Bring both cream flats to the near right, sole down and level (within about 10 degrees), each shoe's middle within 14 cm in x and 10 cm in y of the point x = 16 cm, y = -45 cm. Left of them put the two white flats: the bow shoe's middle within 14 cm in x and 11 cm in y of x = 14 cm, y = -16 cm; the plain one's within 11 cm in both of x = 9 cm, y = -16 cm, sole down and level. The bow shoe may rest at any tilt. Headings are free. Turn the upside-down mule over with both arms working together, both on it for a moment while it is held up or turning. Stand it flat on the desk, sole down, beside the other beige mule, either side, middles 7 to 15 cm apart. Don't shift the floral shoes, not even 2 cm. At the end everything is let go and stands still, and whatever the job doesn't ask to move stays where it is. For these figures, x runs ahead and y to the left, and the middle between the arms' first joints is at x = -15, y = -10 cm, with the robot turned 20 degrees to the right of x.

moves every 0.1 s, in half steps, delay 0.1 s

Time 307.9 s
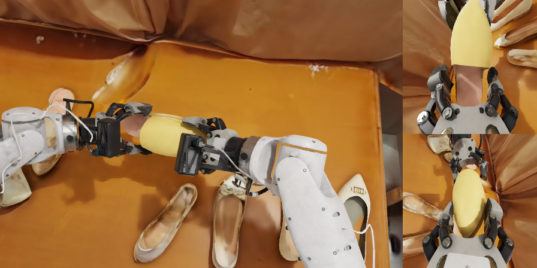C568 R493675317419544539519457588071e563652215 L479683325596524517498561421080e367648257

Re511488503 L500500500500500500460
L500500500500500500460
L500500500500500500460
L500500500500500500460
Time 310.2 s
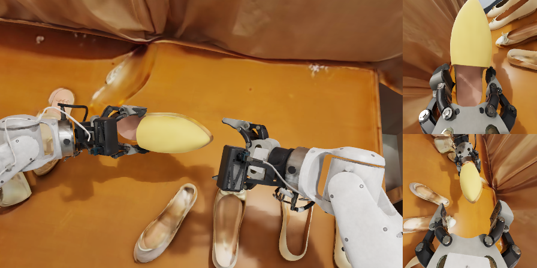C568 R511665308419543540519456588107e580640206 L475685326593525525508554416076e366649252

R520490490 L466518502478470495490
R515490491 L466520502478470495490
R514490492e517462494 L466518502476470496490
R510490494e519456496 L469516503477472497490
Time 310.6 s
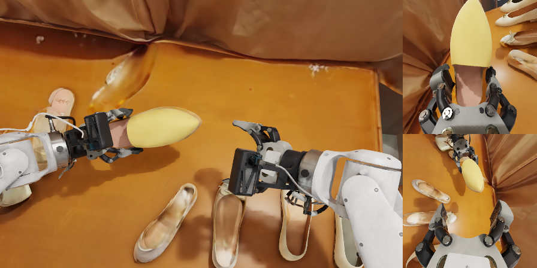C568 R515663306419544540519456588107e584636204 L468689327587528540528539412076e365650243

R513496494 L469516503477472497490
R509496495 L469516503476470496490
R507494496 L469516503476470496490
R507494496e509464499 L471516501479470496490
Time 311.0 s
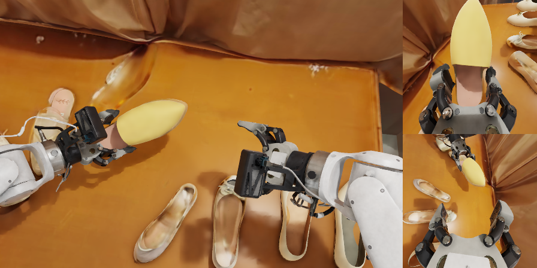C568 R517662305420544540519456588107e586630203 L462693328577535553547523415076e365652234

R507494496e512458500 L471514501479470496490
R511498495 L472516500476470496490
R509496495 L472514503479470496490
R507494496 L471514501479470496490
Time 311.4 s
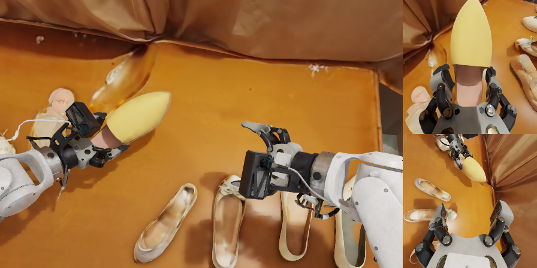C568 R519661304420544540519456588107e588625202 L455697329565543562566509425076e367654228

R503496498e504472502 L471514501476470496490
Re503466505 L472514503476472496490
L471514506479472496490
L471512506479470496490
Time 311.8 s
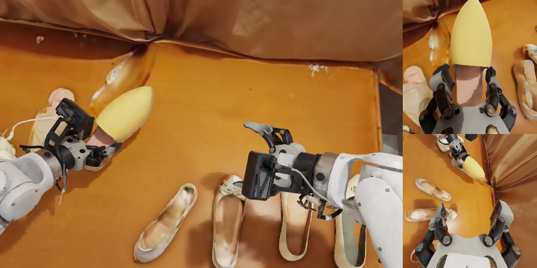C568 R519660304419544540519456588107e588621202 L449700330554552566579497439076e370657223

L472514503478470495490
Re500478504 L471514506481470495490
Re500474504 L469520507479470496490
L471526506478470495490
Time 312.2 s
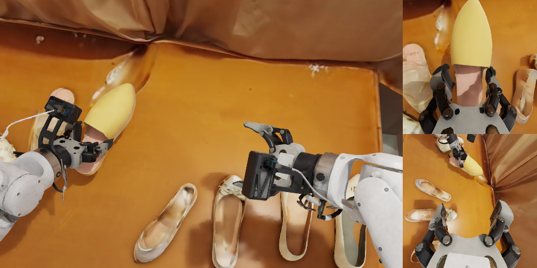C568 R519660304419544540519456588107e588619203 L441705331538564567591486462076e374661222

L471544506481474495490
L473558505484476496490
Re499482505 L485566502490486499490
Re499478505 L500566500
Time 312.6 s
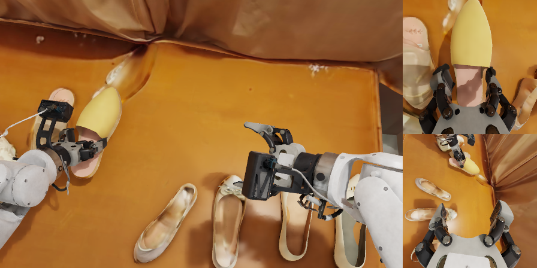C568 R520660304419544540519456588107e588618203 L435713332528571565596480481076e378664222

L502552499
L501540497
L501526502
L503522501
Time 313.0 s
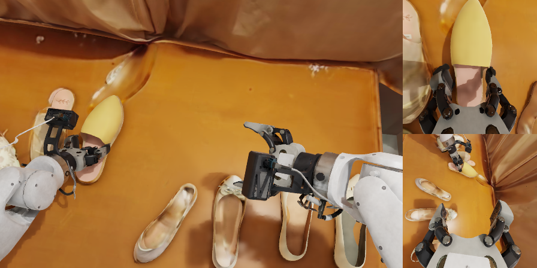C568 R519660304419544540519456588107e588615203 L434724331527572564596480483076e381666222

Re499484503 L503512501
Re499484503 L503504501
L503502501499500498520
L503500501499500498520
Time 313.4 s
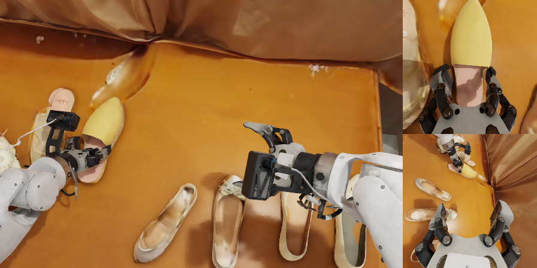C568 R519660304419544540519456588107e588613204 L434726332527572564596479483077e382667222

L502500499500500500517
hold
L501504497
L501504497
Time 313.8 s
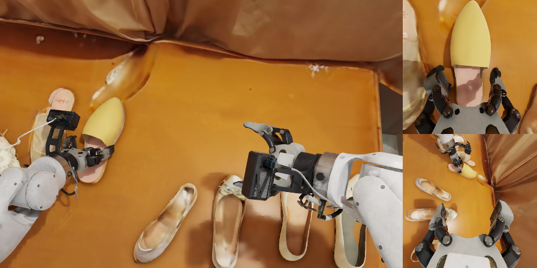C568 R519660304419544540519456588107e588613204 L435726332527572564596479483095e382667222

L501504497
L501480497
L501458497
L500436500503500501500
L499432498506498499500
Re498484504 L500442500506498499500
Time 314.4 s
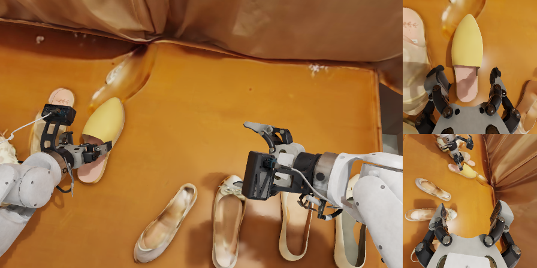C568 R519660304419544540519456588107e588613204 L435716332527571565596479483095e380665221

Re498482504 L499454498506498499500
L499460498508498498500
L498466497506498499500
L499474498506498499500
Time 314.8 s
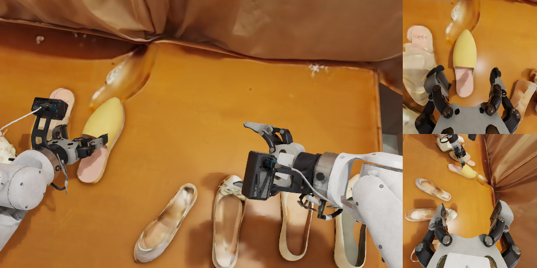C568 R519660304419544540519456588107e588611204 L435706332527567569596479483095e379664219

L499480498
L499488498503500501500
Re498484504 L499488498
Re498482504 L499488498503498501500
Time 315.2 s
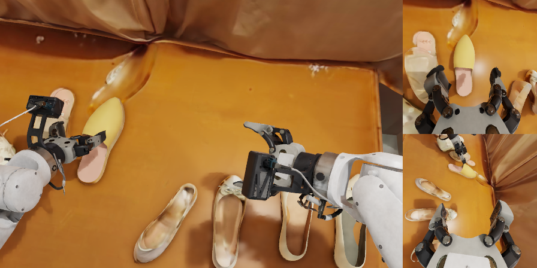C568 R519660304419544540519456588107e588610204 L435702332527564571596479482095e379664218

L499488498
L499490498503500498500
L499490498
L498496497
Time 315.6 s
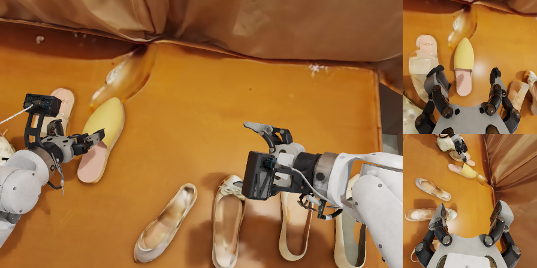C568 R519660304419544540519456588107e587609205 L435699332527562573596479482095e379663217

hold
L501504497
L501504497
L501504497
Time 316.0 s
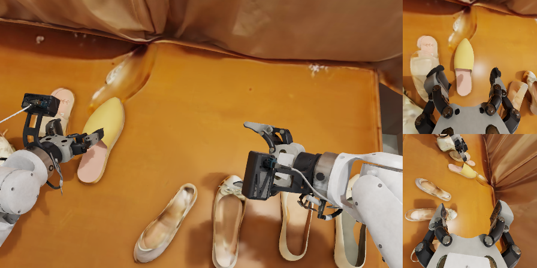C568 R519660304419544540519456588107e587609205 L435698332527562574596479482095e379663217

L501504497
L501504497
L501504497
L501504497
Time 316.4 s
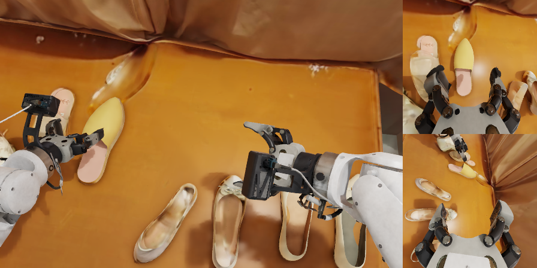C568 R519660304419544540519456588107e587609205 L435698332527562573596479482095e379663217

hold
hold
hold
hold
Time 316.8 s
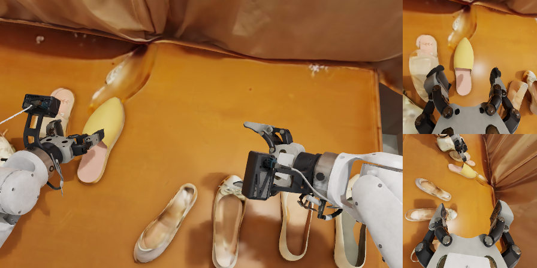C568 R519660304419544540519456588107e587609205 L435699332527562573596479482095e379663216

hold
hold
hold
hold
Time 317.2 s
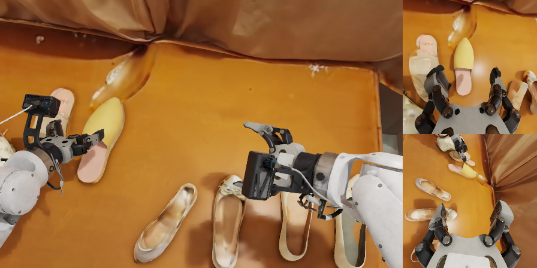C568 R519660304419544540519456588107e587609205 L435699332527562573596479482095e379663216

done
